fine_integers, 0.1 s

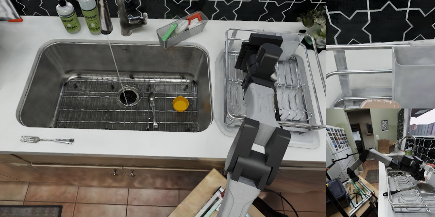R 335 -610 322, 58 -74 -34, -79 -61 0, 53. Camera 150 0 1001, 33 -31 -89, -69 -73 0
33466,-60991,32245,20009,-9808,14068,5323

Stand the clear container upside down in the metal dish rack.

33406,-60918,31903,20099,-9920,13968,5038
